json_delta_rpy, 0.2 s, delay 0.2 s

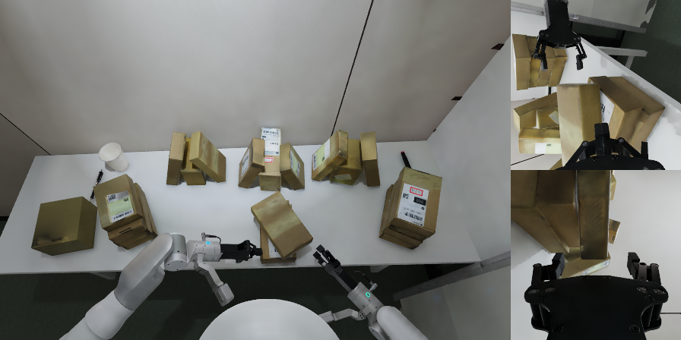R 332 -157 115, 75 66 0, 0 0 100, 70. L 330 32 133, 13 -86 -50, -32 44 -84, 0. Camera 105 -3 1030, 50 5 -87, 2 -100 -4

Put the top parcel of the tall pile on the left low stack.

{"right": {"position": {"x": 2.8, "y": 4.3, "z": -0.4}, "rotation": {"roll": -0.1, "pitch": 0.0, "yaw": -0.9}}, "left": {"position": {"x": -5.7, "y": 4.6, "z": 4.4}, "rotation": {"roll": -2.3, "pitch": 1.2, "yaw": 0.3}, "grip": 0.56}}
